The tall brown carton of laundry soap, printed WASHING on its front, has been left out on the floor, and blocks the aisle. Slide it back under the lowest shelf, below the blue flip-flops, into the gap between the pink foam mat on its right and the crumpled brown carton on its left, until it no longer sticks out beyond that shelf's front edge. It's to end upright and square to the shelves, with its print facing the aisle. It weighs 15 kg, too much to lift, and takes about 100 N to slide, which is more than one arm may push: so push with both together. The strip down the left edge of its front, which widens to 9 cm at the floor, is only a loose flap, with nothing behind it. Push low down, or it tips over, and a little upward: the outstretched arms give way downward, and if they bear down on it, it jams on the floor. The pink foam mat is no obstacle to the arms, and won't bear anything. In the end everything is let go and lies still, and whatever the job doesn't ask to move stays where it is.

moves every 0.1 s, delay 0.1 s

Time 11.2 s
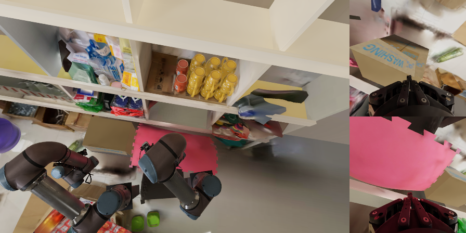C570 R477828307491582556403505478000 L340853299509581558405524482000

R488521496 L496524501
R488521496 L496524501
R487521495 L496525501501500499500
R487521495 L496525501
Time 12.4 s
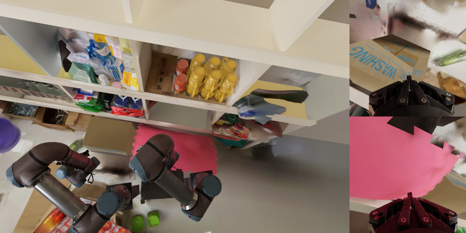C570 R468844304490582557403505477000 L338871299511580559405527482000

R488522495 L497525502501500499500
R488522495 L497525502
R488521495501499499500 L498524501501500499500
R488521495 L498525501
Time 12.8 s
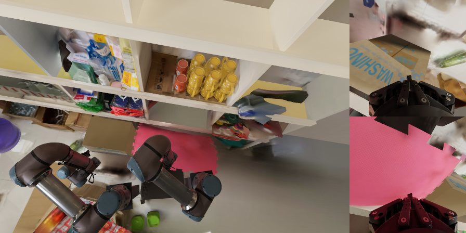C570 R466849303490582557403505476000 L337877300512579560406528482000

R488521495 L498525501501500499500
R488522495 L498525501
R488522495 L498525502502499499500
R488522496 L498525502
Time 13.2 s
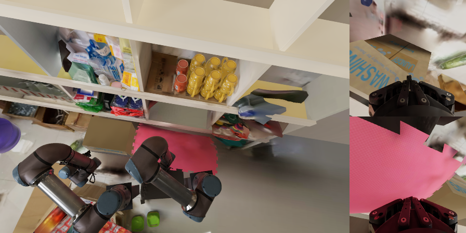C570 R463854302490581558403506475000 L337883300512579560406528482000

R488522496 L498525502
R488522495 L498525501501500499500
R488522495501499500500 L499524501
R488522495 L499524501501500498500
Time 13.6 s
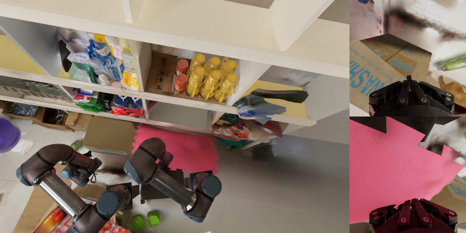C570 R460859301490581558403506475000 L336889300512578561406529482000

R488522495 L499525501
R488521496 L499525502
R488521496 L499525502
R488522496 L500526502
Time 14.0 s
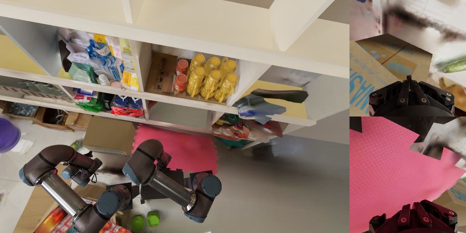C570 R457864300490581558403506475000 L336895301513577562406530482000

R488522496 L500526502501500499500
R488522495 L500526502
R488522495500499499500 L500525502
R488522495 L500525501501500499500
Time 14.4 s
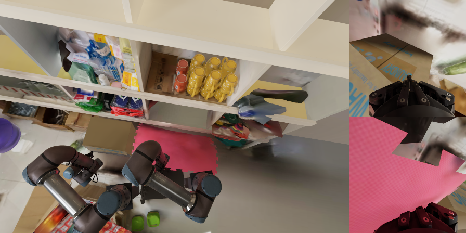C570 R455868299490581558403506475000 L336900301514577562407531482000

R488522496 L500525501
R488522496 L500525501501499498500
R488522496501499500500 L500525502
R488522496 L500525502
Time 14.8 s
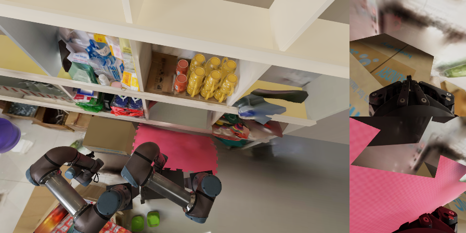C570 R452874298490581558404507474000 L335906301514576563407532483000

R488522496 L500525502
R488522496 L500525502501500499500
R488522496 L500525502
R488522496 L501525502
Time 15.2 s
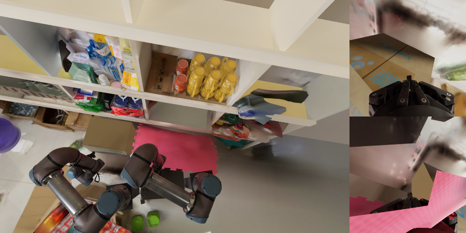C570 R449879297489580559404507474000 L335912302515576563407533482000

R488522496 L501525502501500499500
R488522496 L501525502
R488522496501499499500 L502525502501500498500
R488522497 L502525502
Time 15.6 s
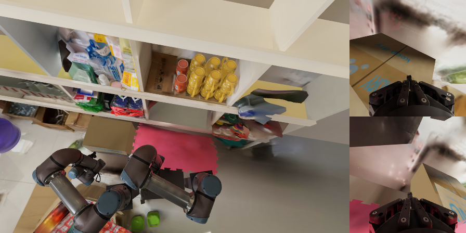C570 R446884296489580559404507473000 L335918302515575564407534482000

R488522497 L502526502
R487522497 L501526502
R488521497 L501525502501499499500
R487521497 L501525502
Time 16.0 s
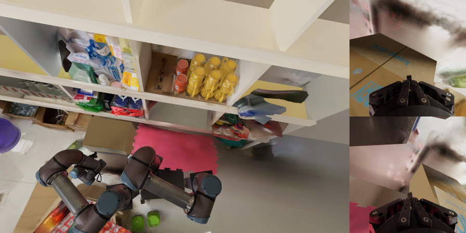C570 R443889296490580560404508473000 L336924303516575564408535483000

R487521497 L502525502
R487521497 L502525502501500499500
R487521497 L503525503
R487522497501499500500 L503525503501500498500
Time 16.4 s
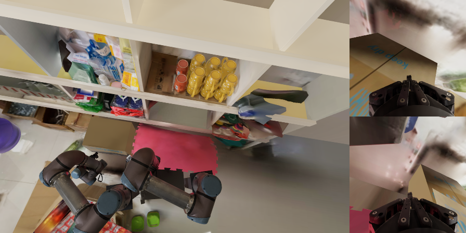C570 R440894295490580560404508473000 L336930303516574565408535482000

R487522497 L503525503
R487522497 L503525503
R487521498 L503525502
R487521498 L503525503501500499500
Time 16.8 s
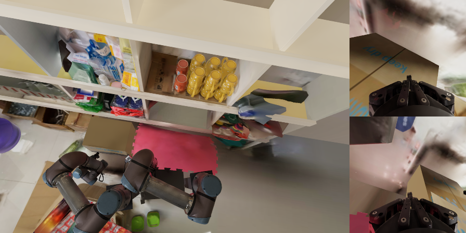C570 R437899295489579560404508472000 L336936304517574565409536482000

R486521499 L503525503
R486521499 L503525503
R486521499 L503525503501500498500
R486521499501499499500 L503525503
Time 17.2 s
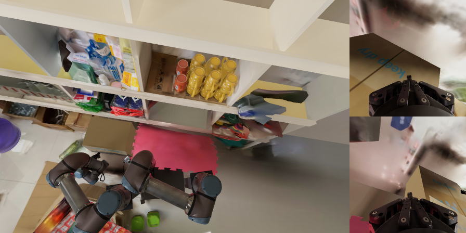C570 R434903295489579560404508472000 L337941305517573566409537482000

R486521499 L504525503
R485521499 L504525503
R486520499 L504524503501500499500
R485520500 L504524503
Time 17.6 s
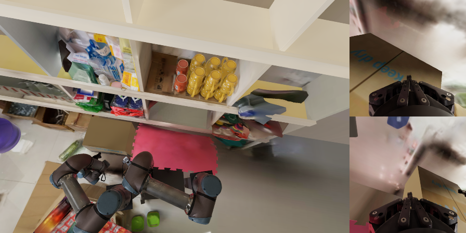C570 R430909295489579561405509472000 L337948305518573566409538483000

R485519500 L504524503
R484519501 L504525503501500499500
R484519501 L504525503
R484519501 L504525503501500498500
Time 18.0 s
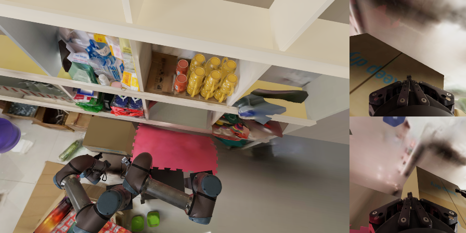C570 R426913295489579561405509471000 L338953306518572567409539483000

R484519502 L504525503
R484519502501499500500 L504525503
R484518502 L504524503501499499500
R488514501 L504518502
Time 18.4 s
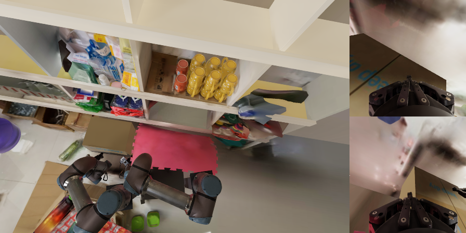C570 R422918296489579561405509471000 L339959307519572567410540483000

R488513501 L504517502
R489511502 L504516502
R488511503 L504516503501500499500
R488510503 L504516503
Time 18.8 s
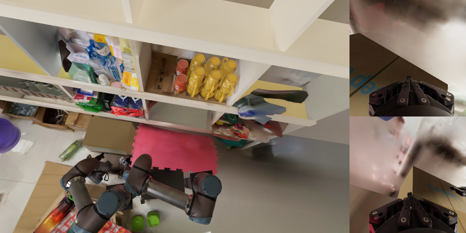C570 R419921296489578561405509471000 L339964307519571568410540482000

R489510503 L504515503
R489509503 L504514504
R490508502 L504513503
R491507502 L504512503
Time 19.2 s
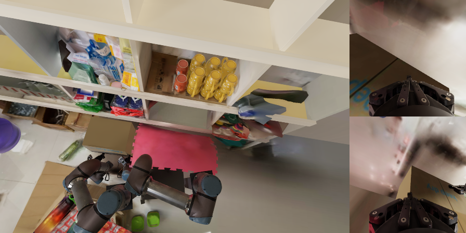C570 R417923297489578561405509471000 L340967307519571568411541482000

R492507502 L504510503
R500500500 L500500500
R500500500 L500500500
L499496496
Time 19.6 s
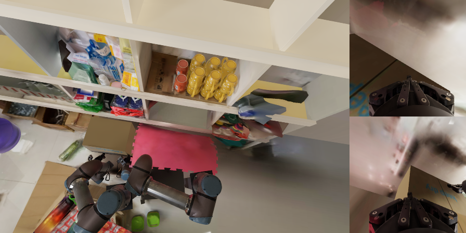C570 R415924298489578561405509471000 L340969307519571568411541482000

L498495495
R499498501 L497495496
R498498501 L497497498
R498498501 L498498499
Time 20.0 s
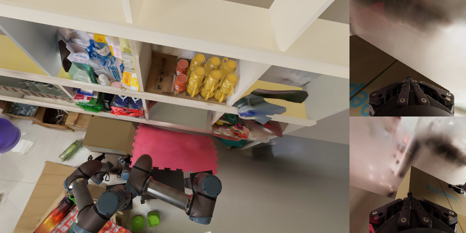C570 R416924297489578561405509471000 L340969306519571568411541483000

L498498500
hold
hold
hold
